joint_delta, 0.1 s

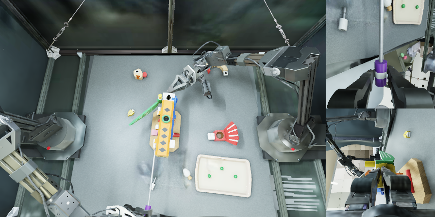R joints -46 35 10 90 81 133, 167 10 124, -64 76 -12, 10 -7 -99, 0. L joints -49 8 23 52 37 9, -270 84 132, -5 -68 -73, -7 -72 69, 17. Camera -146 29 828, 32 1 -95, 1 -100 0

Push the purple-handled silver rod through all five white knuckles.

L503502495492503508483
